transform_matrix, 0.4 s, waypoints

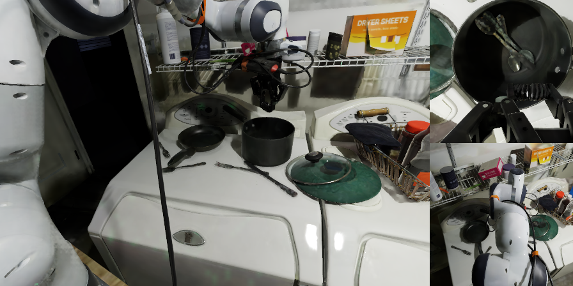R 670 -183 193, 10 1 -99, 34 94 5, 36. Camera -17 -374 460, 74 45 -50, 48 -87 -6
matrix: -0.936 0.337 0.105 0.670 0.340 0.940 0.013 -0.183 -0.094 0.048 -0.994 0.193; gripper: 0.036

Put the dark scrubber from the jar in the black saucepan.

matrix: -0.909 0.417 0.001 0.661 0.417 0.909 0.005 -0.188 0.001 0.005 -1.000 0.098; gripper: 0.000
